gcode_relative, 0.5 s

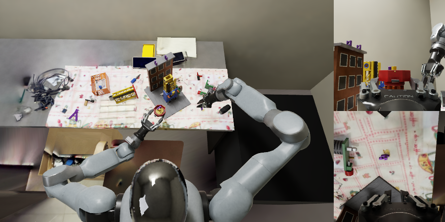R 558 -215 104, 13 50 -86, -97 23 -1, 21. L 498 13 155, 72 -65 23, -67 -74 -1, 65. Camera -1 -19 1221, 43 -1 -90, -2 -100 0

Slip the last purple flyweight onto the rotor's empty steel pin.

T1 G91 G1 X9.1 Y-34.5 Z-22.7 A-0.1 B0.1 C9.4 S22.2
T2 G91 G1 X0.0 Y0.0 Z0.0 A0.0 B0.0 C0.0 S23.5
